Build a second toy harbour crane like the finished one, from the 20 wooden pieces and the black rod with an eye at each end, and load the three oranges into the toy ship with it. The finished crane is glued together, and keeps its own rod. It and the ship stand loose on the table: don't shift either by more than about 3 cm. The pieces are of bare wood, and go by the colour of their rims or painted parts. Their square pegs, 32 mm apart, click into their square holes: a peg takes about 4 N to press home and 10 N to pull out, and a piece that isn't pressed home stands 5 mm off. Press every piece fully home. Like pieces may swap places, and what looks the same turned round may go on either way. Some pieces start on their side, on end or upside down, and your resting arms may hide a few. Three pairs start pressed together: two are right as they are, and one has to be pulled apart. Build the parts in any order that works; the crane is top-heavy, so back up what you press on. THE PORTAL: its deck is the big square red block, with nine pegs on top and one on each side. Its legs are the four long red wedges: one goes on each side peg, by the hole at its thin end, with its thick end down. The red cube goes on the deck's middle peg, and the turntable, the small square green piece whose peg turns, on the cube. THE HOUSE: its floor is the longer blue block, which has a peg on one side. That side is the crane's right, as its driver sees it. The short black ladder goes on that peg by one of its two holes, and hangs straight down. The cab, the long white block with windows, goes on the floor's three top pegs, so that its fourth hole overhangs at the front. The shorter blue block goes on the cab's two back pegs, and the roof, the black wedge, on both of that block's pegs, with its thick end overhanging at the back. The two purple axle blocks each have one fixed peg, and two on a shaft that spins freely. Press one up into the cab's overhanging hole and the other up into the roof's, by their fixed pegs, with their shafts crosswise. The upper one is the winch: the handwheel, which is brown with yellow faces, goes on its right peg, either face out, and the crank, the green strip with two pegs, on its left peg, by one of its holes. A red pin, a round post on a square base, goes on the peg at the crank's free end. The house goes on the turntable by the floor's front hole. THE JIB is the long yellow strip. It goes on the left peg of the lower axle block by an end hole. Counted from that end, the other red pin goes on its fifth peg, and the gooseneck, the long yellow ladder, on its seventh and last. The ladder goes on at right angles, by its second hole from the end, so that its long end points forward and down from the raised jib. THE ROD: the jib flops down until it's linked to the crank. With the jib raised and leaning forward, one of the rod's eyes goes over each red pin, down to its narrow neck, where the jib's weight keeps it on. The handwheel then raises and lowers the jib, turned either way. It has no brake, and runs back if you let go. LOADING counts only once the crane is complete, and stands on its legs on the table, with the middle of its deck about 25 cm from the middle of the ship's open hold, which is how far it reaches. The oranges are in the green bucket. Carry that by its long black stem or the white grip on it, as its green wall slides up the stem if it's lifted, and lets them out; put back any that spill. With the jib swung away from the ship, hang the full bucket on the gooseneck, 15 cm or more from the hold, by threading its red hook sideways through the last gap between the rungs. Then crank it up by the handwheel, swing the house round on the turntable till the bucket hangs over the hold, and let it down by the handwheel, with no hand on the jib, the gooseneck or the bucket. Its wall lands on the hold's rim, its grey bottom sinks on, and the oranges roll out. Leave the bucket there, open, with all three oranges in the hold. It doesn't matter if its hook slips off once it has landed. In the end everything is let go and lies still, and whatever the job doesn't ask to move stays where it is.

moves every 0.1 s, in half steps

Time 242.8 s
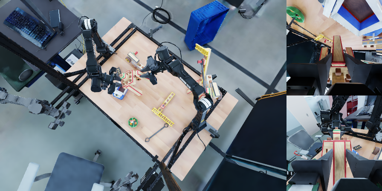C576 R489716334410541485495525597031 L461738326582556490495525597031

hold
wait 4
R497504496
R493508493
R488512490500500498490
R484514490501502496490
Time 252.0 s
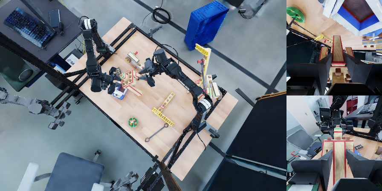C576 R487718332410542485496525597031 L461738326582556490495525597032

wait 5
R498500502
R496502501498500502490
R496504501
R494506499
R494506499
R494508499
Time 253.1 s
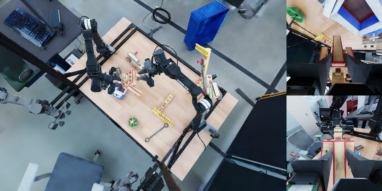C576 R485719332410541485495525597031 L461738326582556490495525597032

R496506499
R496504499
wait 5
R498502498
R498504500
R495508497
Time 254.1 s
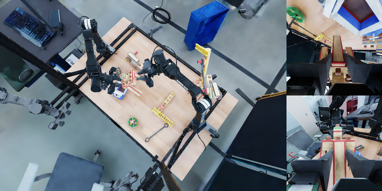C576 R484720331410541485496525597031 L461738326582556490495525597032

R495512495
R493512495
R491512495
R493510497502502500490
R495508495502504500490
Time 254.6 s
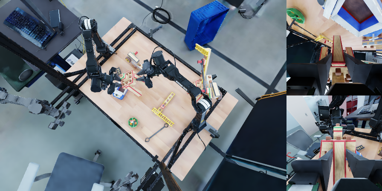C576 R483722331410541487496524597031 L461738326582557489495525597032

R497508496500504502490
R497506496
R498504498496498503490
R498504498494496503490
R498504498494494501490
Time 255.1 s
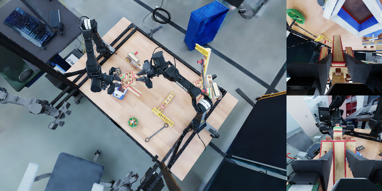C576 R483722331409538486496525597031 L461739326582557489495525597032

R498502498496494499490
R498502498497494494490
R497502496499496492490
R499502496501500494490
R499504496503502493490
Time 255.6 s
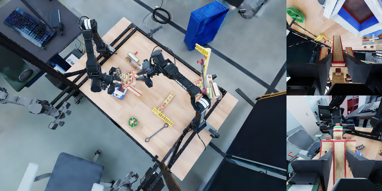C576 R483722331410542484495526596031 L461738326582556490495525597031

R499506496502502498490
R497506496500502502490
R497508496
R497506496498500502490
R498504498
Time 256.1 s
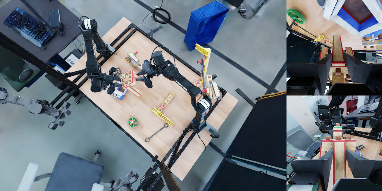C576 R483722331410541486496525597031 L461739326582557489495525597031

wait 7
R498504498
R497504496
R497506496
R495504497
R498502498
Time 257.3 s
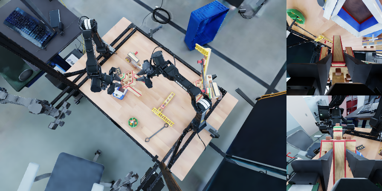C576 R483722331410541486496525597031 L461739326582557489495525597031

R500498500
R502494502
R505490503
R505490503
R505492503502498500490
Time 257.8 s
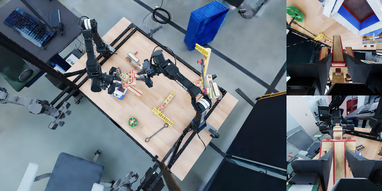C576 R484721331410541485496526597031 L462738326583556490495525597031

R502494502
hold
L498504498
hold
R500500498500500502519
R500502498498500502519
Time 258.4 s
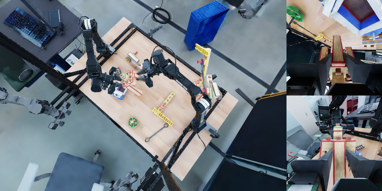C576 R484721331410541485495525597039 L461738326582556490495525597032

R502502498500500500517
R502504500
R517498503
R532490507
R549484514
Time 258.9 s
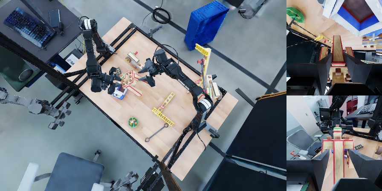C576 R488719332410541485495525597049 L461738326582556490495525597032

R559478517500502500500
R563480540504510499500
R563488565510518500500
R565494589516526499500 L514500500501496506490
R570498604518532499500 L530502499504490514490
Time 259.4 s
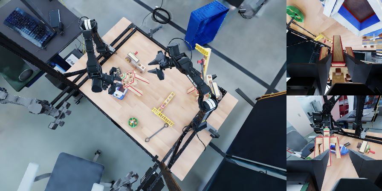C576 R504715347409541501509517598049 L463738326581558492492525597032

R572498604518532499500 L559502501508482525490
R573500598516532497500 L578504504510478535490
R554498568512524498500 L590504516507472541490
R540500546508516499500 L591504526505472544490
R517500519504506499500 L589508536501470544490
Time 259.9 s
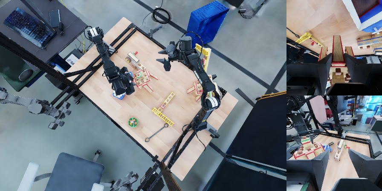C576 R518714365412541524529506596049 L484739330558581512464512593032

R505502507 L586510543497470543490
R500504502 L579518550495470541490
L573524553490472538490
L556542548489476532490
L545552539490480526490
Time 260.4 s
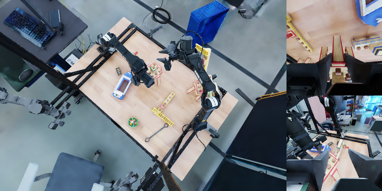C576 R519714365412541524529506596049 L502747342526595516440502580032

L524548522494490515490
L512536510497494507490
L502518502
L500506500
hold
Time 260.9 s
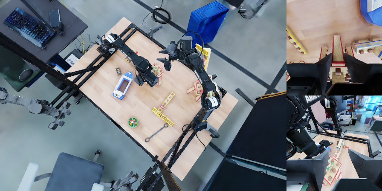C576 R519714365412541524529506596049 L504753344520597516437501578032

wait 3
L502506500
L500512500
L500516500
L500520500
L502516500
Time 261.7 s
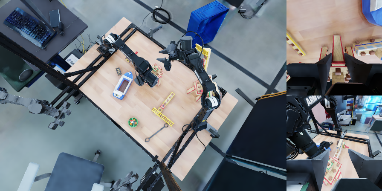C576 R519714365412541524529506595049 L504756345520597516437501577032

L502510500
hold
hold
hold
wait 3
L498500500500500500519
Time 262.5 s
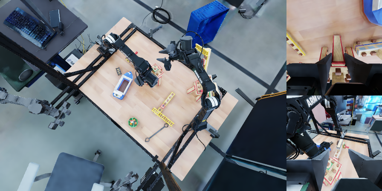C576 R519714365412541524529506595049 L504757344520597515437501577032

L500500500500500500519
L500500500500500500517
hold
hold
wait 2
L500496500
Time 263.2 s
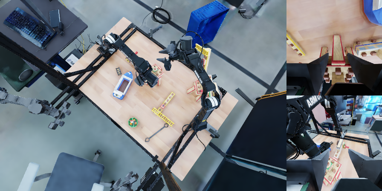C576 R519714365412541524529506595049 L504757345520597515437501577049

L498492498
L493472497
L489456494
L469446495494488501500
L451448498490476500500
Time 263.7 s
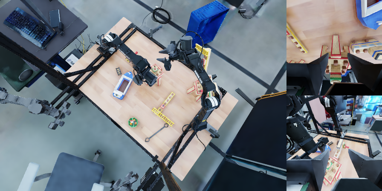C576 R519714365412541524529506595049 L500748344520597515433502574049

L420462507484454501500
L397478517480438503500
R483512507495506495500 L383494527477430506500
R469524519492510489500 L380502534477426506500
R440552530489520482500 L383518539481426507500
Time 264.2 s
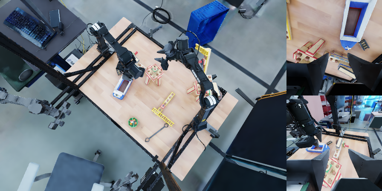C576 R514718368416546527534507594049 L473744350512599507404509527049

R421574539486528474500 L385528543483428509500
R410596535487532472500 L396550543487434510500
R414606530492534473500 L405566542487438510500
R422612519494530477500 L423584537491450509500
R431612509496530478500 L439590534493460507500
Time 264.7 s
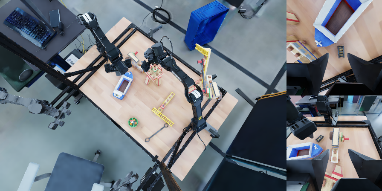C576 R493744374438567541558505581049 L449759360502600502404503474049

R452584502500520486500 L459572525497474505500
R467556499501514492500 L475550518498484502500
R486524500501506496500 L491522506498494500500
R494504499 L496506503
hold
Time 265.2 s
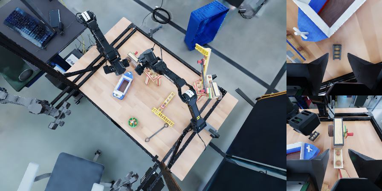C576 R488755374446570546565500576049 L445767363501600501407501464049

R500496502
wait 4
R495506505 L500512500
R487514510 L500524500
R479526518 L500540500
R474536525 L502552500
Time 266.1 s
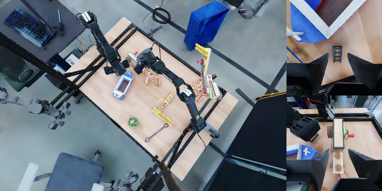C576 R485758377446570546565500576049 L445772363501600500407501464049

R474536525 L502550500
R477530522 L500544500
R484520513 L500530500
R491514508 L500520500
R496506503 L500508500
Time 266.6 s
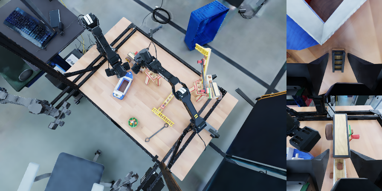C576 R480763380446570546565500576049 L445781363501600500407501464049

hold
hold
hold
R500500500500500500460 L500500500500500500460
R500500500500500500460 L500500500500500500460
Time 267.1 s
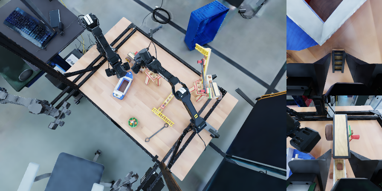C576 R480763380446570546565500576034 L445781363501600500407501464034

R500500500500500500464 L500500500500500500463
R500500500500500500470 L500500500500500500470
R500500500500500500470 L500500500500500500470
R500500500500500500470 L500500500500500500470
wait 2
R500498500
R500496500
R503480504500502502490 L500496500
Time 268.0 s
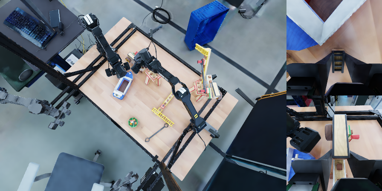C576 R481763380446570546565500576031 L445781363501600500407501464031

R505464505 L500494500
R514454526503512508490 L498476502
R524446547506520513490 L497458505500500498490
R538450561507532521490 L493440519498496488490
R547450567508542525490 L489434532495492481490
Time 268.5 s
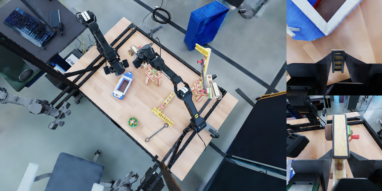C576 R486754389448564557576505564031 L444771365506600499407505463031

R541442538500550526490 L505440534488482465490
R532430507494552525490 L525446528482478454490
R515426465491548522490 L557446503473470444490
R509426444489546518490 L582440483465464437490
R507436428488540514490 L594428469458458438490
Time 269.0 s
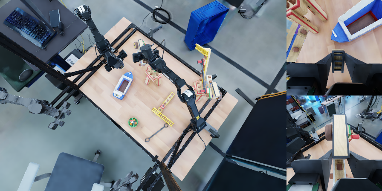C576 R492738385466560572594522526031 L456757367550585486428532439031

R508436426490536512490 L594422467456456440490
R516438426493534509490 L587412474453456445490
R518440424495534509490 L578406481451454447490
R523442427498532511490 L564406496450456451490
R523446431500528510490 L553408502450458455490
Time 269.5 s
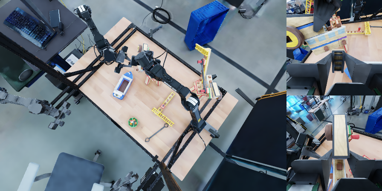C576 R495723366482561577595530498031 L476735361588546486473523407031

R520456450501520508490 L534432507461468470490
R515470467501514504490 L519454507472480480490
R508484487500506502490 L509480507488490490490
R503492495 L502494502
R500496500
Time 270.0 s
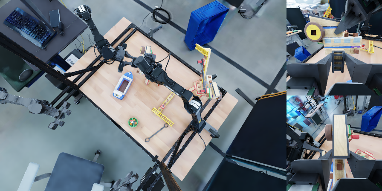C576 R497718360487561578594533490031 L480727362594532492488510401031

hold
R500494500
R500496500
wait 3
L504504497
L510506498498500502490
L516510497
L518510497498498500490
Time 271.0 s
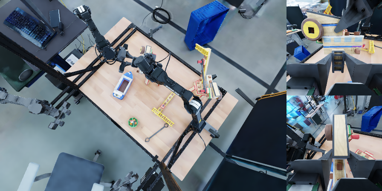C576 R498718360487560579594533490031 L482729362594533492488509401031

L516508497
L514504498
L512504498
L512504498
L508502499
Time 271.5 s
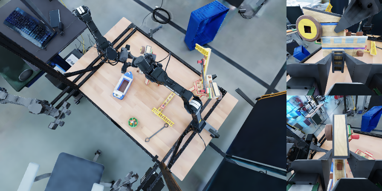C576 R498718360487561579594533490031 L485730362594532492489509401031

L506502499
hold
hold
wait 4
L502500500
L504502499500502498490
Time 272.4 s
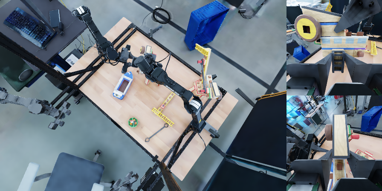C576 R498718360488561579594532490031 L486730362594532492489509401031

L506504501499502496490
L510506500
L512506500499500496490
L512508500
L508506501
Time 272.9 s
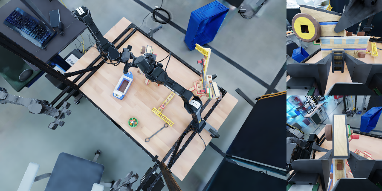C576 R499718361489561578594531489031 L488731362595529491488508401031

L506504499
L504502499
R498496498
R498496498
R496496501
hold
R496496501
R496496499
R496496499
R496496499 L498500500
R496498499 L494498499
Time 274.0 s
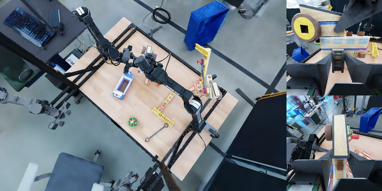C576 R499718361489561579595530489031 L489731362595529491488508401031

R496496499 L486492498501500506490
R498496498 L481490497502498510490
L486490498501498508490
L490492500
R505502503 L494496501
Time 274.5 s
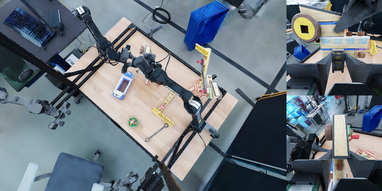C576 R496717360486560579593534491031 L485730361594534492489509401031

R504504501
R504502501
R504504501
R506504501
R506502501
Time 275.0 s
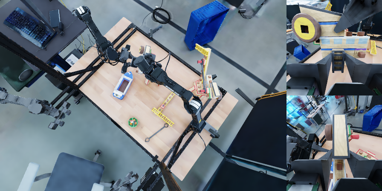C576 R496717360485560579593535491031 L485730361594534493489509401031

R506504501
R506502501
R506504501
R506502501 L502500500498500500519
R504504501 L504502499498502498519
R506504501 L506502501500502498517
L506504501500500498500
